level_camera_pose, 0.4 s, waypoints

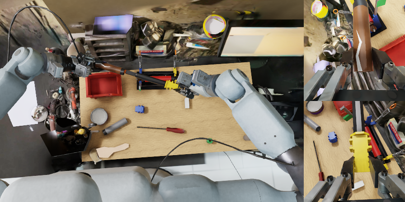R 99 1094 231, -50 85 16, 32 1 95, 23. L -195 1109 322, 76 64 14, -27 50 -82, 28. Camera 1460, 0 99 16, 100 0 0
R525773308450585516532501595023 L451777331576564514473550418028

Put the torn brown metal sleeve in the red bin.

R525773308450585516531501595000 L439782329574565515475548416021
